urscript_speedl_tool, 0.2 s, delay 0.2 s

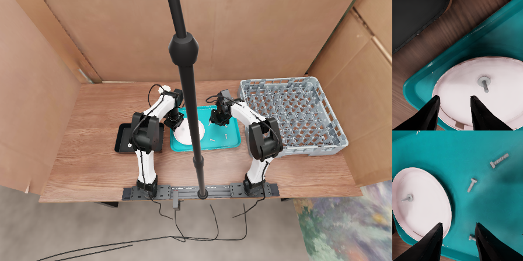R 80 890 551, -39 90 20, 92 40 0, 33. L -130 910 524, 0 100 -7, 54 6 84, 31. Camera 989, -1 87 49, 100 2 0

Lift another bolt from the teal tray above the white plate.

speedl(in_tool([0.041, 0.000, 0.011, -0.21, -0.07, 0.44]), a=5) # right
rq_move(159) # right
speedl(in_tool([0.053, -0.120, 0.009, -0.03, 0.04, 0.06]), a=5) # left
rq_move(164) # left
